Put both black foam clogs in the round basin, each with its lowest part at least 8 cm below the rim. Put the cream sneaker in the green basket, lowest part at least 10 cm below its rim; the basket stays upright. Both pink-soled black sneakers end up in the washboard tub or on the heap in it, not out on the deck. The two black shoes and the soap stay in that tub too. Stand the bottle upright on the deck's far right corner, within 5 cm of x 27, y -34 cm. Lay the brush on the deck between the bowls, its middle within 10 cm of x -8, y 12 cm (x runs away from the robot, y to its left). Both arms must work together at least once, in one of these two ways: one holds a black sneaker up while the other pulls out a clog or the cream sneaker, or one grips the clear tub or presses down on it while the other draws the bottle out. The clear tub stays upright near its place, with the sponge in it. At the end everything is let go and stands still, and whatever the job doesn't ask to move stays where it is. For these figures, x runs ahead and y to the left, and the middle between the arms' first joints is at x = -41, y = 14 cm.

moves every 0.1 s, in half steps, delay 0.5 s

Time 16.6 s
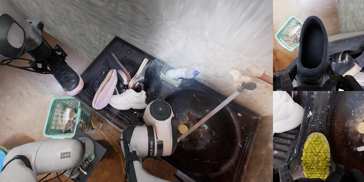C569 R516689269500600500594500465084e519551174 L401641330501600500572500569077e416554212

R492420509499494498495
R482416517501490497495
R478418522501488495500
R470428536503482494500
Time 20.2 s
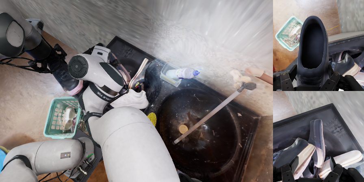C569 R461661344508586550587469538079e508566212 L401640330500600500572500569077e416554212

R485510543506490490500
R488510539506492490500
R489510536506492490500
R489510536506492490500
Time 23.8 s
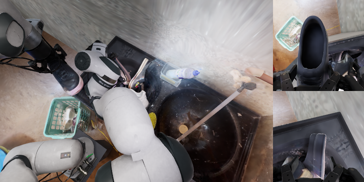C569 R456678365510583554581461545079e501586231 L401640330500600500572500569077e416554212

R496510521
R496504516
R496502514501500497460
R500504512501500497460
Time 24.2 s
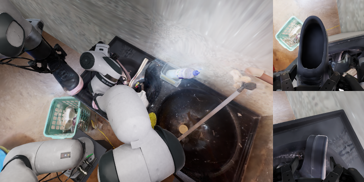C569 R457686371510583554581461545079e500594235 L401640330500600500572500569077e416554212

R499506507499500498460
R502506503499500498460
R498508501497500499460
R498508501498500501460
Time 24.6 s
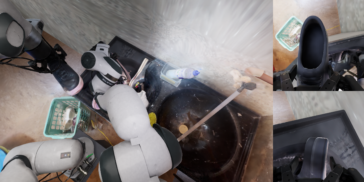C569 R456687373510583555581461545077e500597237 L401640330500600500572500569077e416554212

R498508501498500501460
R498508501
R497508499
R497508499
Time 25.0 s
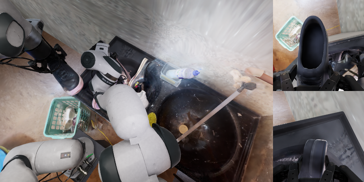C569 R457687374510583555580460545056e500598237 L401640330500600500572500569077e416554212

R497508499
R503476514
R510446529
R514400536
R516358539
R513334518498502501460
R509328495498502501460
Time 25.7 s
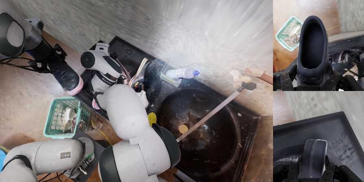C569 R457687374510583555580460545055e499598237 L401640330500600500572500569077e416554212

R509346479497502502465
R500500500500500500472
R500500500500500500482
R501526502500500500493
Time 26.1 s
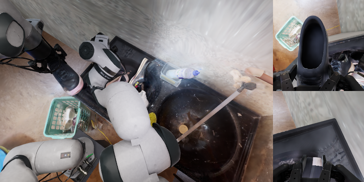C569 R458675380510582556580459545039e500598237 L401640330500600500572500569077e416554212

R499502503
R502484503
R501480502
R503484501
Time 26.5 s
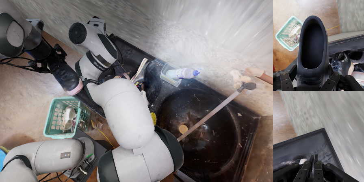C569 R458658381510582557580459544004e500594235 L401640330500600500572500569077e416554212

R503486501
R503488498
R505490497
R504492495
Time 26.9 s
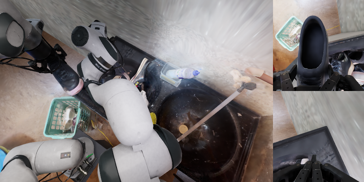C569 R458661381510582556580460545000e500596236 L401640330500600500572500569077e416554212

R504496495
R503498494
R503502494
R502504492
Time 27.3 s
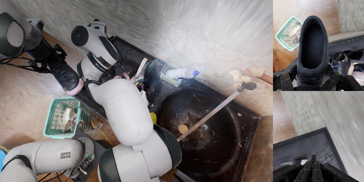C569 R457660382510582557580459544000e500596236 L401640330500600500572500569077e416554212

R501504495
R500502496
hold
hold
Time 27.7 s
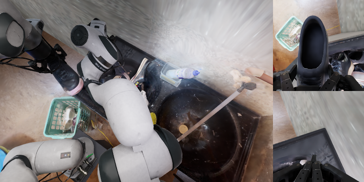C569 R458659382510581558580459544000e500595236 L401640330500600500572500569077e416554212

hold
hold
hold
R506512478499500503540
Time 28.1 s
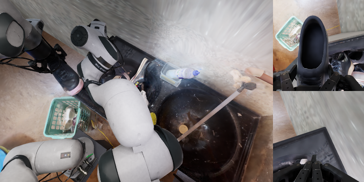C569 R458660381510581557580459544000e500595236 L401640330500600500572500569077e416554212

R511524455499498507540
R518536430497498511540
R525540414498498513540
R523528427496500509540
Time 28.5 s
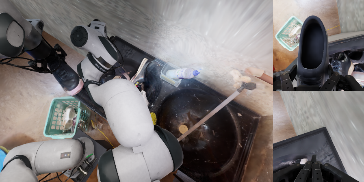C569 R458660381510581557580459544000e500594235 L401640330500600500572500569077e416554212

R520524426496500509540
R516520431498500508534
R513518438498498508525
R513516449499498505515
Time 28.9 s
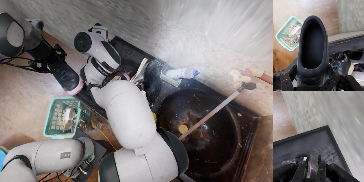C569 R458663377507581558581462544027e502590233 L401640330500600500572500569077e416554212

R511512459499500505506
R508508466
R505506472
R505504476499498503500
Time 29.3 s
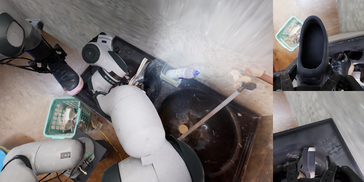C569 R461668368503582557583466545066e506582229 L401640330500600500572500569077e416554212

R505502481
R504502484500498504500
R503502485
R502500487
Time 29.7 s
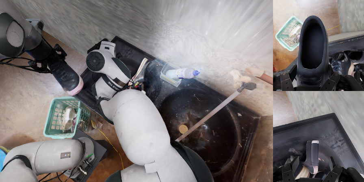C569 R462671362501583556584469545077e507578225 L401640330500600500572500569077e416554212

R501498493
R500494500
R499492503
R499492505
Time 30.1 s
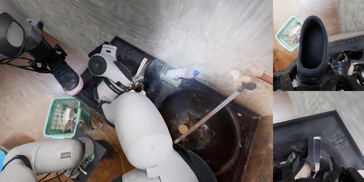C569 R463672358499583556584470545077e508576224 L401640330500600500572500569077e416554212

R499494505
R498498504
R498500504
R495500503
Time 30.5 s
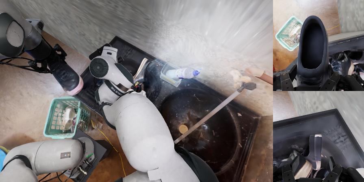C569 R463673357499583556584471546077e509575223 L401640330500600500572500569077e416554212

R495500503
R497500502
R498500504
R500502504
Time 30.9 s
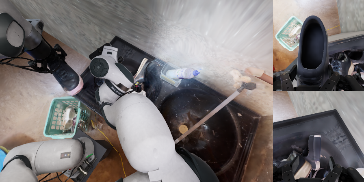C569 R464672357499583556584470546077e509575223 L401640330500600500572500569077e416554212

R500502504
R500502504
R499502503
R498502504
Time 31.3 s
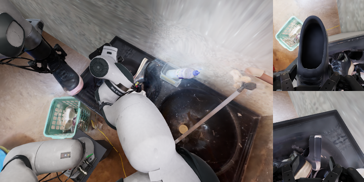C569 R463672357498583556584471546077e509575223 L401640330500600500572500569077e416554212

R499524514
R498546524
R497570536498498501500
R496582546
R496582553
R496576558
R495566556
R492558555
R490552552
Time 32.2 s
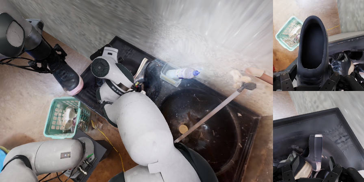C569 R463677358498583555584471546077e509578226 L401640330500600500572500569077e416554212

R489550550
R490534538503496498500
R491520528503496498500
R492508518503496498500
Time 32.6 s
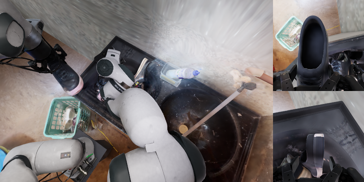C569 R464689364498584554584473546077e508587233 L401640330500600500572500569077e416554212

R494502513503496498500
R493500508503496498460
R494502506503496498460
R495504503502498499460
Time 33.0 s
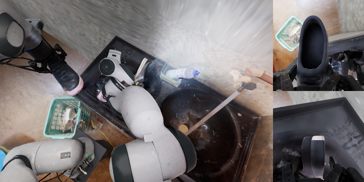C569 R464695369497584554585473546077e507594237 L401640330500600500572500569077e416554212

R498504501500500500460
R500502500500500500460
R499502498498500501460
R499502498498500501460
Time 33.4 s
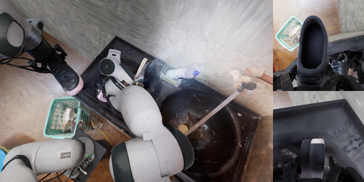C569 R463696371497583556584472546069e507595238 L401640330500600500572500569077e416554212

R499502498498500501460
hold
hold
hold
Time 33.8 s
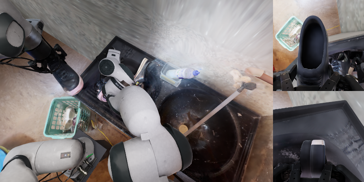C569 R463696371497583556583471547046e506596238 L401640330500600500572500569077e416554212

hold
R506480503
R517458509
R524434514
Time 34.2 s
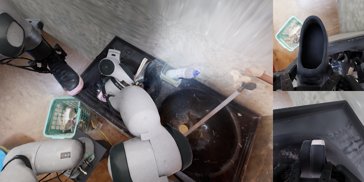C569 R463696371497583556583471547046e506596238 L401640330500600500572500569077e416554212

R530408520
R530372524
R527346524
R520332511500502496490
R514326501497504495490
R512326484491504492490
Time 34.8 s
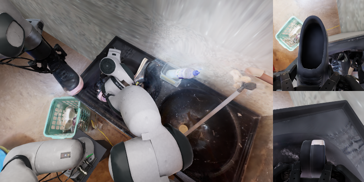C569 R463695372496583555583472548046e507595238 L401640330500600500572500569077e416554212

R508330470486504492490
R506350467485504490490
R509370467486504492490
R510416473490504494490
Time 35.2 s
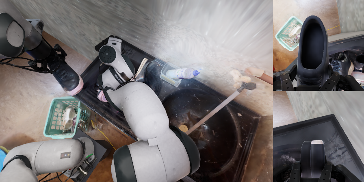C569 R465676377496582557584472547045e509591235 L401640330500600500572500569077e416554212

R510454481493502495490
R510480485495502496490
R511490487495502496490
R509490488
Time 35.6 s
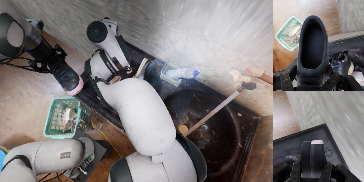C569 R465653375499585553584472547045e509584231 L401640330500600500572500569077e416554212

R509490488
R506488490
R505488493
R506488494
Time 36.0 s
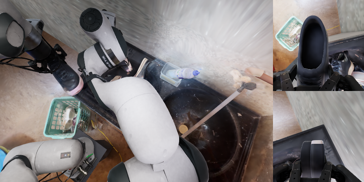C569 R465646374500586551584472547045e508582229 L401640330500600500572500569077e416554212

R504492495
R505496497
R503500498
R503504498
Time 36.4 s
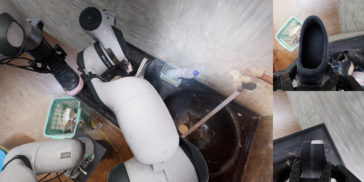C569 R465646373501587550584472547045e508582229 L401640330500600500572500569077e416554212

R503504498
R503504498
R502504499
hold
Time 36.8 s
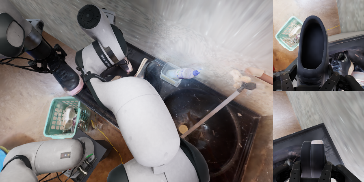C569 R466644373502587550584472546045e508581229 L401640330500600500572500569077e416554212

hold
hold
hold
hold
hold
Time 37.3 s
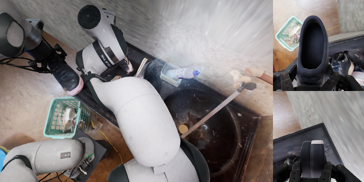C569 R466645373502587550584471546045e509581229 L401640330500600500572500569077e416554212

R521488481498510504490
R542480460495520507490
R554474449493526508490
R561468433490532510490
R562468423488534511490
R565470420488536511490
R565474417488538511490
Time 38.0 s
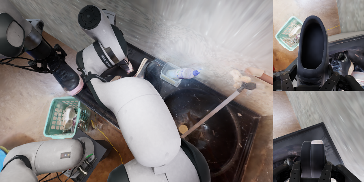C569 R467645372503587549585472545045e509580228 L401640330500600500572500569077e416554212

R570476417488538511490
R568478418489538513490
R571482418489538513490
R573484417489538513490
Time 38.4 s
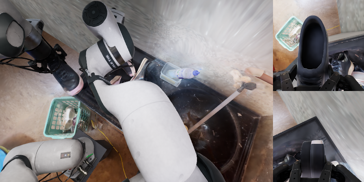C569 R476640365506588546591476534045e512574222 L401640330500600500572500569077e416554212

R571488418489536513490
R569492419489536513490
R569496419489536513490
R566498421489536513490
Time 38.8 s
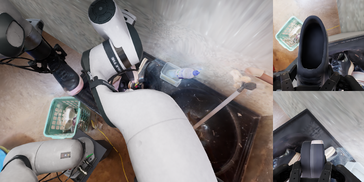C569 R486636355510591541597482518045e515567214 L401640330500600500572500569077e416554212

R567500423491534512490
R565504424492534514490
R563504425492534514490
R565506424492532514490
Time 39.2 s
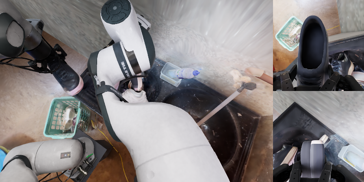C569 R497634345512593535599487502045e517561205 L401640330500600500572500569077e416554212

R565506424492530514490
R562506428494530513490
R562504428493528511490
R560504427494526510490
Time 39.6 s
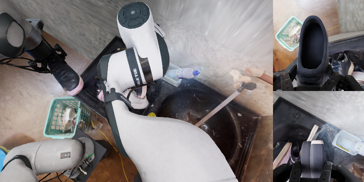C569 R508635334513595529599491486045e518557197 L401640330500600500572500569077e416554212

R559502430495524512490
R559500430495524512490
R561498429497522511490
R560498431497520511490
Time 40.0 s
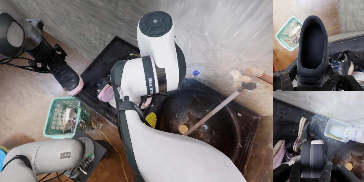C569 R519637324513596523596494473045e519555190 L401640330500600500572500569077e416554212

R558496432497516511490
R558496432497514511490
R557494435499512510490
R559496434499510510490
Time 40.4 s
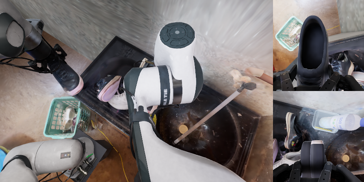C569 R530639314513597519593495463045e519553183 L401640330500600500572500569077e416554212

R560496436498508508490
R558498437499508510490
R559508441499506510490
R558518444499506510490
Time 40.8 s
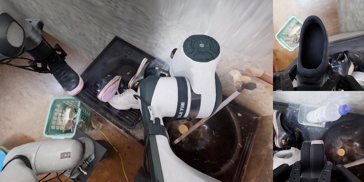C569 R541640303512598516589496454045e519552176 L401640330500600500572500569077e416554212

R557524451499506510490
R551540464499504510490
R547552478500502509490
R542560490502502508490
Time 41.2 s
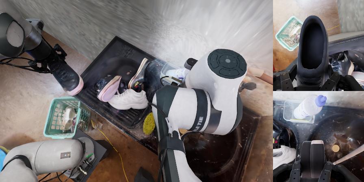C569 R551641293512598514586496450045e519551169 L401640330500600500572500569077e416554212

R538570499502502508490
R538578506500500509490
R537582513500500509490
R538586518500500509490
